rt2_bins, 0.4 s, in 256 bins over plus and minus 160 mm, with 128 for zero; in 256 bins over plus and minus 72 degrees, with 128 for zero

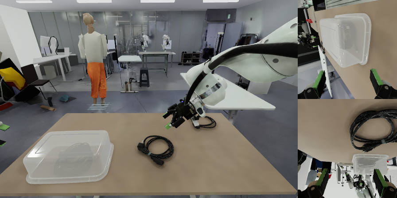R 517 -113 120, 1 74 -68, -100 -4 -6, 83. L 362 568 152, 5 -87 -50, -3 50 -87, 83. Camera -92 -30 535, 91 0 -41, 0 -100 0

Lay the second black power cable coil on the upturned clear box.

0 167 60 127 104 88 174 0 128 128 128 128 128 128 1
